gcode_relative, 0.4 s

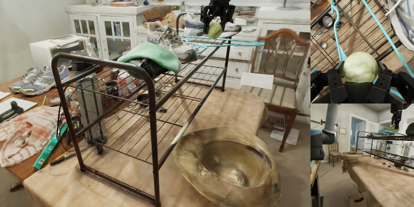R 545 -344 376, 13 -4 -99, -60 -80 -4, 60. Camera 279 522 553, 47 -73 -50, -85 -52 -3

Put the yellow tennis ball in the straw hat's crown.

G91 G1 X-0.4 Y0.1 Z0.5 A0.0 B0.0 C0.0 S20.3
